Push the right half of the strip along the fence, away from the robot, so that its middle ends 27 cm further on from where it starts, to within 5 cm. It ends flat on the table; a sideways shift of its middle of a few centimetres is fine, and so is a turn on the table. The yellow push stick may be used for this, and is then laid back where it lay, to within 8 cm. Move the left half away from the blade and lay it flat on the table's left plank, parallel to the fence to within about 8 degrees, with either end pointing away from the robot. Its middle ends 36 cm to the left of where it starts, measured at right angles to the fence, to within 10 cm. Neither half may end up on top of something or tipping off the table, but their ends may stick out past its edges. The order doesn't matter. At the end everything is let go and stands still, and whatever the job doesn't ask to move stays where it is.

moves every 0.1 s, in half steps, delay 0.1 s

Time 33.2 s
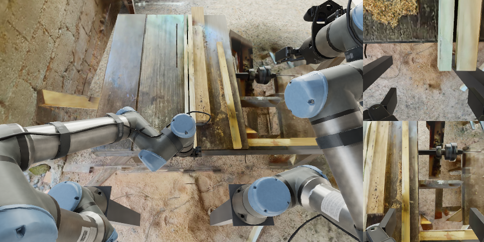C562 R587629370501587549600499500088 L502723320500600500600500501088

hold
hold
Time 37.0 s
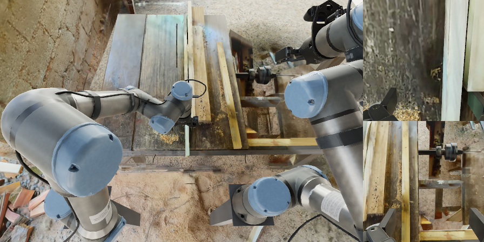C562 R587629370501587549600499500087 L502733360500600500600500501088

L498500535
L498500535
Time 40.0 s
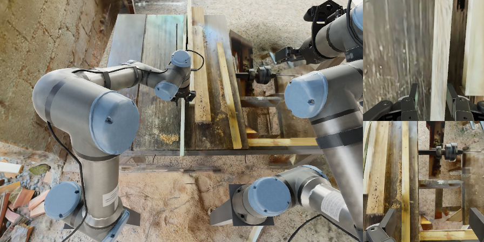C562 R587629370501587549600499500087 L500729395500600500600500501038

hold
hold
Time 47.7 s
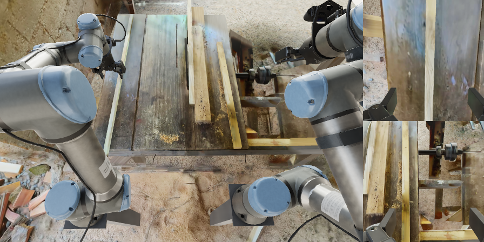C562 R587629370501587549600499500087 L417708417500600500600500501088

hold
hold
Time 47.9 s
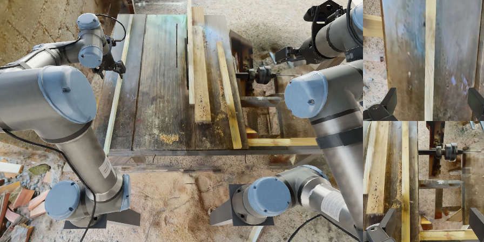C562 R587629370501587549600499500087 L416708417500600500600500501088

hold
hold
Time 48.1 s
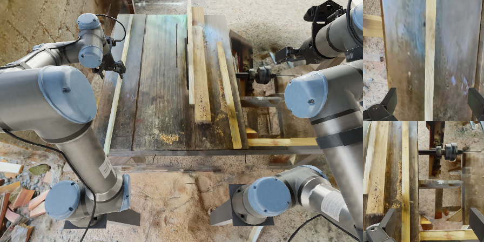C562 R587629370501587549600499500087 L416708417500600500600500501088

done
